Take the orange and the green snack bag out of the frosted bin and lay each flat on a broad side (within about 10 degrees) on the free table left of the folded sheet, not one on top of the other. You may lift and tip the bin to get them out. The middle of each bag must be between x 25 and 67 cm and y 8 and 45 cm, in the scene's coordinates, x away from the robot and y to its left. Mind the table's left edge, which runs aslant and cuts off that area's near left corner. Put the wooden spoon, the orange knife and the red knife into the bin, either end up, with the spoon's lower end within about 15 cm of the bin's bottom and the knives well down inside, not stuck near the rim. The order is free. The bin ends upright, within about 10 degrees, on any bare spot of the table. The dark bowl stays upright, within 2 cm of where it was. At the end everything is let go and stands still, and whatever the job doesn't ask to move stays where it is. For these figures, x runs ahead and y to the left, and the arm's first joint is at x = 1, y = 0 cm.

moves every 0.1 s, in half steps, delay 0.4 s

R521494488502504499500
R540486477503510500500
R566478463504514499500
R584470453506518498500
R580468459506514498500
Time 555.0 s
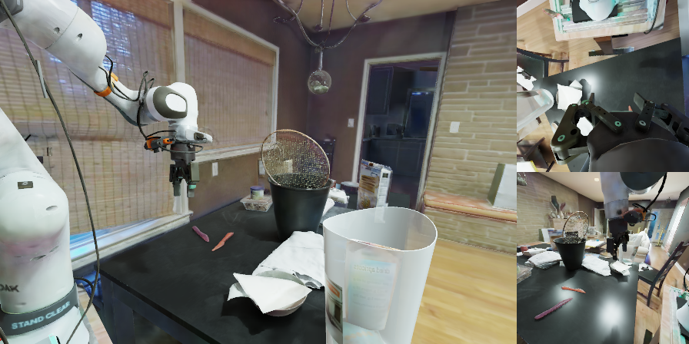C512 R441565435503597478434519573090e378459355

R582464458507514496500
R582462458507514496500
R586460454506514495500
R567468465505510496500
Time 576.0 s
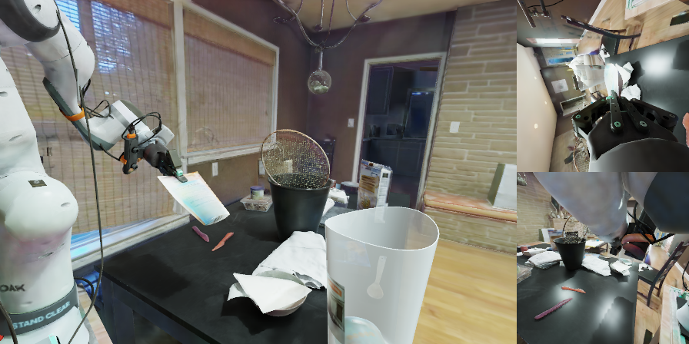C512 R441552435572546448469588535004e382459368

R458580527488496502497
R456584529488496502497
R452592530487494500497
R455580524488496502497
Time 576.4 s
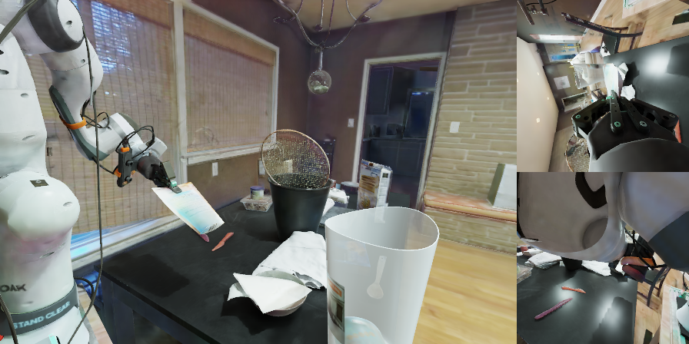C512 R437560437575543449471590532004e386460376

R452584524487496500497
R452586524487496500497
R447594526487494500497
R455580522488496502497
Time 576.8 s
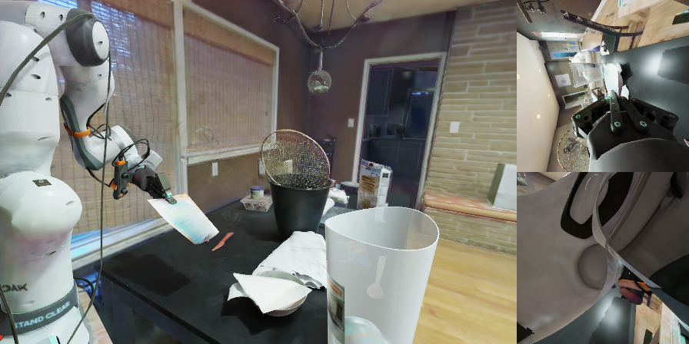C512 R432570440577540450471591529004e392462386

R454584520487496500497
R454588520487498500497
R450594521486496499497
R456580516487498500497
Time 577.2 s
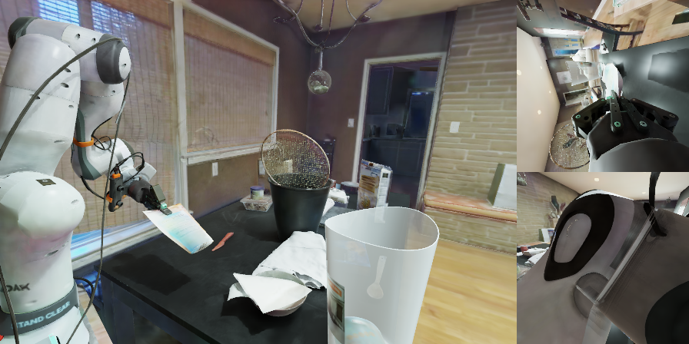C512 R426580443579538451472592526004e397468398

R458586515486498499497
R461586512487498497497
R463584512487498497497
R470568507489500499497
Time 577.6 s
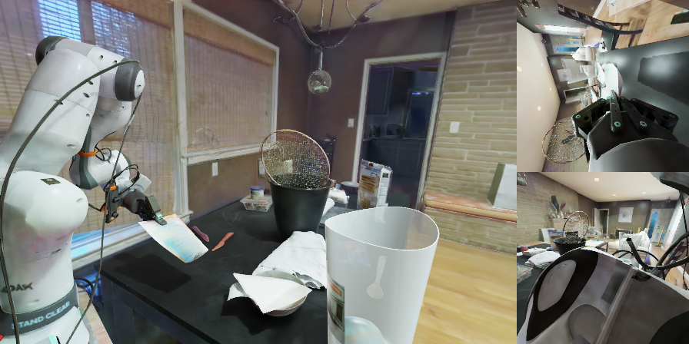C512 R420592446581535453472593523004e399476410

R474560503489500499497
R478552502490500501497
R483548501490500501497
R483544498490500501497
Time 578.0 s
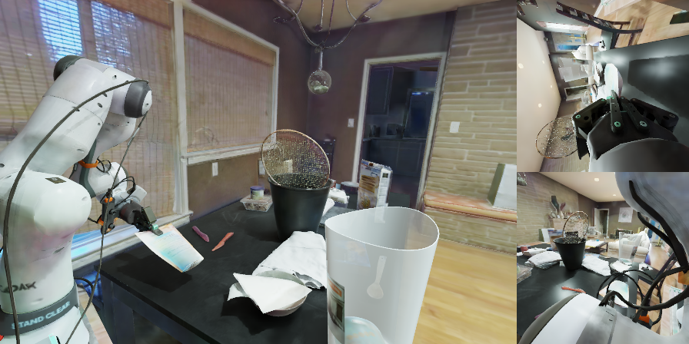C512 R416601448582533453473594520004e400484418

R485540497492500499497
R486536496493500501497
R488534495493500501497
R489532493493500501497
